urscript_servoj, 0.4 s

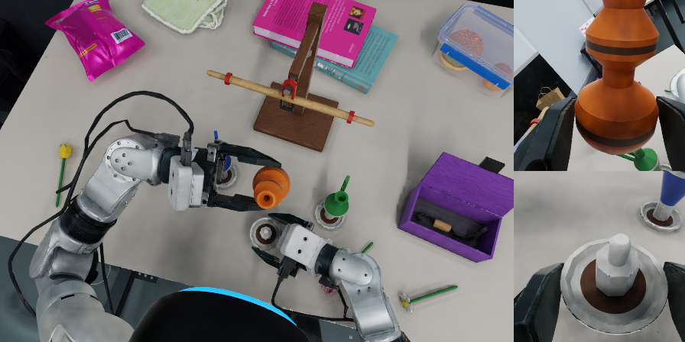R joints -12 -27 22 -22 5 18 51, 222 11 60, 22 91 -36, 98 -20 10, 56. L joints -35 48 -6 -22 -38 2 -59, 240 16 262, 4 -100 1, -81 -4 -58, 46. Camera 88 -9 693, 36 9 -93, 25 -97 0
servoj([-0.2013, -0.4782, 0.3843, -0.3811, 0.0936, 0.3204, 0.8884]) # right
rq_move(84) # right
servoj([-0.6095, 0.8371, -0.1104, -0.3909, -0.6667, 0.0266, -1.0365]) # left
rq_move(115) # left

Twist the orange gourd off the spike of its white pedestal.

servoj([-0.2454, -0.3909, 0.4371, -0.1808, 0.0779, 0.2901, 0.8593]) # right
rq_move(133) # right
servoj([-0.6086, 0.8371, -0.1104, -0.3909, -0.6667, 0.0266, -1.0365]) # left
rq_move(157) # left
